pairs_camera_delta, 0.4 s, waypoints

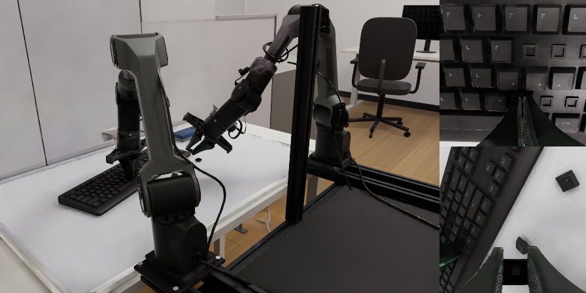R -77 4 1051, -66 59 47, 75 57 35, 16. L -248 77 1014, -6 94 34, 42 -29 86, 0. Camera 480, 0 -93 -36

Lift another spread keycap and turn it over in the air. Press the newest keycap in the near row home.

R: position x=-4 y=-9 z=+0 rotation rx=-11.2 ry=+1.8 rz=+0.6 grip=-6 | L: position x=+4 y=-25 z=-10 rotation rx=+7.1 ry=+3.5 rz=-1.9 grip=+27
